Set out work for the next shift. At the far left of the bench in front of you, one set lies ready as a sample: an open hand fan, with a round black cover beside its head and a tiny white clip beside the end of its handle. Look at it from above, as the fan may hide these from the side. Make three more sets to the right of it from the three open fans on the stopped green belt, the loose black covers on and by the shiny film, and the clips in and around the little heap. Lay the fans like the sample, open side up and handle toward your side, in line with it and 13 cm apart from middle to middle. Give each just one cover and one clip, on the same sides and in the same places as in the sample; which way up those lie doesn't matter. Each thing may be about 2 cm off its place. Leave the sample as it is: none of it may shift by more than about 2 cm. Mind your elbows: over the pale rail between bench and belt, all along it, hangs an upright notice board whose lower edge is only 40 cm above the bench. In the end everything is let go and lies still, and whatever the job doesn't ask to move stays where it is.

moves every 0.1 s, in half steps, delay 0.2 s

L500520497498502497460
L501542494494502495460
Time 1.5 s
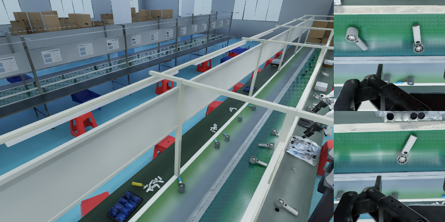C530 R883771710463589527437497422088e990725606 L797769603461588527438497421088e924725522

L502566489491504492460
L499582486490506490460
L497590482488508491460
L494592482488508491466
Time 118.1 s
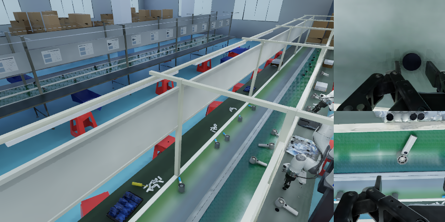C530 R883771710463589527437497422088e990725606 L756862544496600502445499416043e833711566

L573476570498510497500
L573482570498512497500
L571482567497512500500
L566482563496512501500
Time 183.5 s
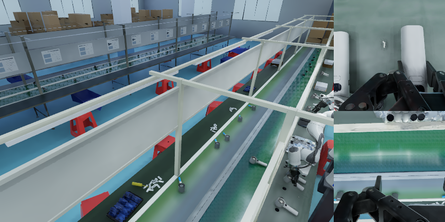C530 R883771710463589527437497422088e990725606 L780857546523595478431500428035e845719604

L479508499495490494490
L477508503496494495490
L475510504498494497490
L475514507
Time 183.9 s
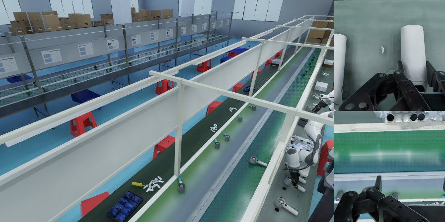C530 R883771710463589527437497422088e990725606 L782860543528593476435500424035e842723606

L476516508
L474512509
L473506511
L473502511
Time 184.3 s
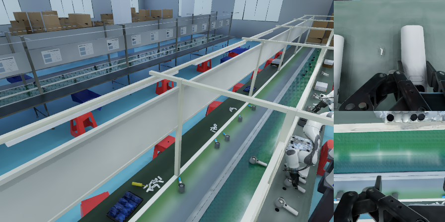C530 R883771710463589527437497422088e990725606 L782862542530592475436500423035e840725607

L471502512
L473502511
L473502511
L477502510
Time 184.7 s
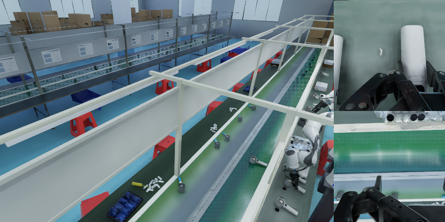C530 R883771710463589527437497422088e990725606 L782863542530592475436500423035e839726607

L485500507
L492500503
hold
hold
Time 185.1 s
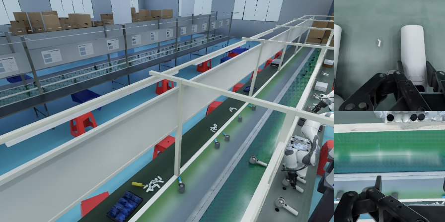C530 R883771710463589527437497422088e990725606 L779863543530592476437500422035e838727608

hold
hold
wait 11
L503498500501500502522
L502498499500500500522
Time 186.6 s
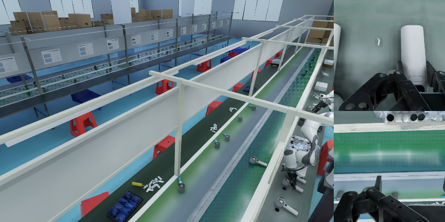C530 R883771710463589527437497422088e990725606 L778863543530592475437500422035e838728609

L502498499500500500522
L499498498500500500514
L500498497500500500506
hold
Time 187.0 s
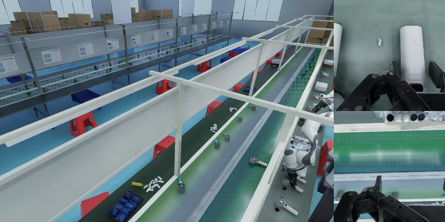C530 R883771710463589527437497422088e990725606 L778862544530592476438500422054e838727608

L500482500
L498464504500500503500
L489442518503500510500
L484428532505500516500
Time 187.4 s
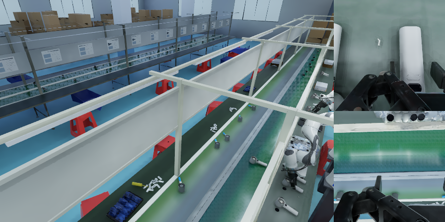C530 R883771710463589527437497422088e990725606 L778862543530593477438500421056e839726608

L477430553511498527514
L471440567513496533514e580426454
L463458576516492541511e574428446
L456472584517490545500
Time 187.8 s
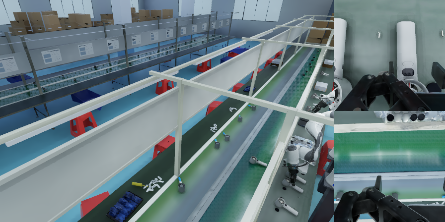C530 R883771710463589527437497422088e990725606 L774852546521595479438497422064e846721606

L452482589521488544500
L451486590522488541500
L451492590521486537500
L450494589521486534500
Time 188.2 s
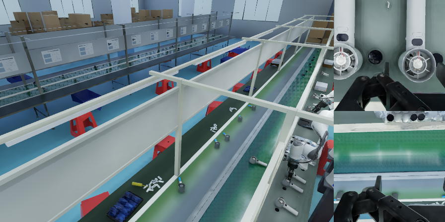C530 R883771710463589527437497422088e990725606 L768848558503599488441492420070e855713600

L449498592520488530500e494478452
L450502593519488525500
L449506592520488523500
L447506588520486520500
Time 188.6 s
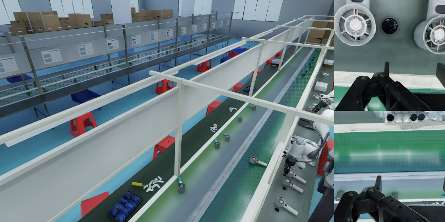C530 R883771710463589527437497422088e990725606 L763848571488599499445493417070e856709594

L441504588520488520500
L439502585517490519500
L439504585516492521500
L440506583515492519500e469522519
